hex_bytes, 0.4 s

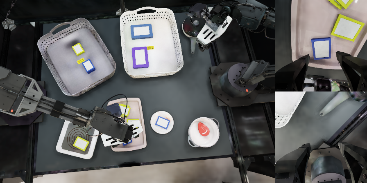R 271 691 396, 0 100 -1, 72 0 69, 52. L -60 797 33, -1 100 0, 93 1 38, 52. Camera 833, -1 96 28, 100 1 0

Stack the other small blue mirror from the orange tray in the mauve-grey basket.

8008008008008008000678087F48AF80080080003C
